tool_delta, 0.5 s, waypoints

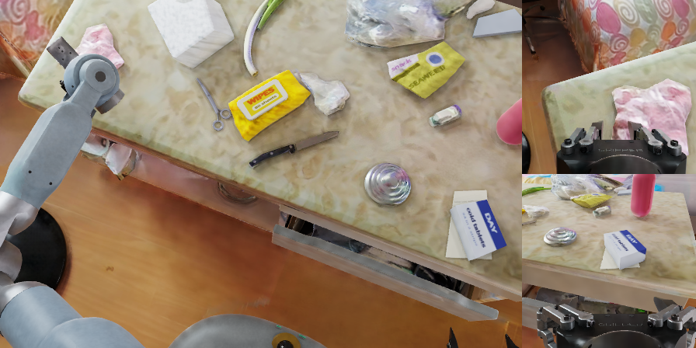R 415 1033 14, 8 57 81, 99 1 -11, 104. L -428 1077 583, -41 79 46, 71 -4 70, 36. Camera 1120, 0 95 30, 100 0 0

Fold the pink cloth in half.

L500501514500500500499
